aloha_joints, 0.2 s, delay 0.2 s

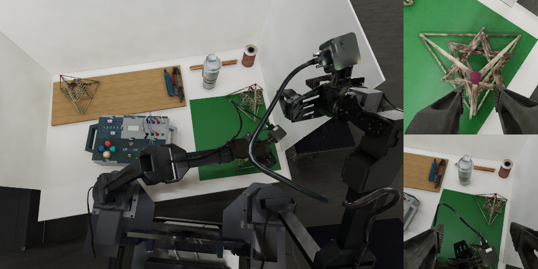R joints 8 -35 -8 10 88 -12, 236 -231 570, 66 29 -70, 41 -91 0, 68. L joints -73 40 -23 11 57 -32, 200 -257 138, 23 -23 -95, -73 -68 -1, 31. Camera -23 -37 995, 31 2 -95, 7 -100 1
[-1.280, 0.695, -0.407, 0.192, 0.989, -0.561, 0.45, 0.144, -0.616, -0.134, 0.168, 1.533, -0.212, 1.00]

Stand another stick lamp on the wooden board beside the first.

[-1.271, 0.690, -0.403, 0.184, 0.984, -0.562, 0.12, 0.144, -0.616, -0.134, 0.168, 1.533, -0.212, 1.00]
